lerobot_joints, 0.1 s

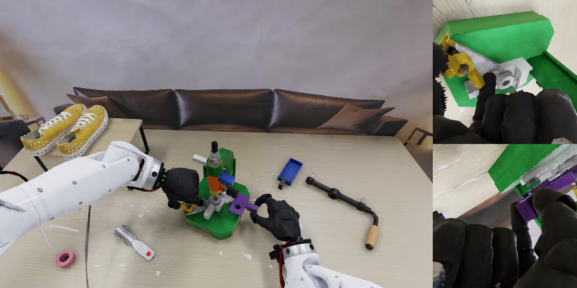R joints -68 -48 11 -81 -1 2 -64, 451 -119 75, 44 86 -25, -89 46 0, 14, tips -37 -137 192, -18 -152 190, -42 -128 96, -29 -131 86, -8 -124 83. L joints 36 -55 -15 -66 101 -41 41, 476 73 77, -1 -2 -100, 20 -98 1, 46, tips -26 120 204, -16 176 190, -28 134 93, -16 135 89, 2 128 78. Camera 83 -17 686, 72 1 -69, 1 -100 -1
{"right_j1.pos": -68.0, "right_j2.pos": -47.6, "right_j3.pos": 11.2, "right_j4.pos": -81.1, "right_j5.pos": -0.9, "right_j6.pos": 2.1, "right_j7.pos": -63.6, "right_grip.pos": 15, "right_thumb_x.pos": -36.7, "right_thumb_y.pos": -136.6, "right_thumb_z.pos": 192.3, "right_index_x.pos": -17.9, "right_index_y.pos": -151.5, "right_index_z.pos": 190.2, "right_middle_x.pos": -42.2, "right_middle_y.pos": -128.0, "right_middle_z.pos": 96.2, "right_ring_x.pos": -28.7, "right_ring_y.pos": -131.2, "right_ring_z.pos": 86.3, "right_little_x.pos": -8.1, "right_little_y.pos": -123.9, "right_little_z.pos": 83.5, "left_j1.pos": 36.2, "left_j2.pos": -55.4, "left_j3.pos": -14.6, "left_j4.pos": -65.9, "left_j5.pos": 100.9, "left_j6.pos": -40.9, "left_j7.pos": 41.0, "left_grip.pos": 48, "left_thumb_x.pos": -26.1, "left_thumb_y.pos": 119.6, "left_thumb_z.pos": 204.2, "left_index_x.pos": -16.2, "left_index_y.pos": 175.5, "left_index_z.pos": 190.3, "left_middle_x.pos": -28.0, "left_middle_y.pos": 133.6, "left_middle_z.pos": 93.1, "left_ring_x.pos": -15.9, "left_ring_y.pos": 135.1, "left_ring_z.pos": 89.2, "left_little_x.pos": 2.2, "left_little_y.pos": 127.8, "left_little_z.pos": 77.7}

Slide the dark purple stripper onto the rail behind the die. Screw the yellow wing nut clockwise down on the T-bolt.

{"right_j1.pos": -68.0, "right_j2.pos": -47.6, "right_j3.pos": 11.2, "right_j4.pos": -81.1, "right_j5.pos": -0.9, "right_j6.pos": 2.1, "right_j7.pos": -63.6, "right_grip.pos": 0, "right_thumb_x.pos": -36.9, "right_thumb_y.pos": -136.9, "right_thumb_z.pos": 192.2, "right_index_x.pos": -17.9, "right_index_y.pos": -151.6, "right_index_z.pos": 190.3, "right_middle_x.pos": -42.2, "right_middle_y.pos": -128.0, "right_middle_z.pos": 96.1, "right_ring_x.pos": -28.8, "right_ring_y.pos": -131.3, "right_ring_z.pos": 86.2, "right_little_x.pos": -8.1, "right_little_y.pos": -123.9, "right_little_z.pos": 83.5, "left_j1.pos": 31.6, "left_j2.pos": -59.4, "left_j3.pos": -9.4, "left_j4.pos": -57.8, "left_j5.pos": 108.2, "left_j6.pos": -40.2, "left_j7.pos": 53.9, "left_grip.pos": 0, "left_thumb_x.pos": -26.6, "left_thumb_y.pos": 120.1, "left_thumb_z.pos": 204.2, "left_index_x.pos": -16.6, "left_index_y.pos": 176.2, "left_index_z.pos": 190.6, "left_middle_x.pos": -28.4, "left_middle_y.pos": 133.9, "left_middle_z.pos": 92.9, "left_ring_x.pos": -16.0, "left_ring_y.pos": 135.2, "left_ring_z.pos": 89.2, "left_little_x.pos": 2.2, "left_little_y.pos": 127.8, "left_little_z.pos": 77.8}
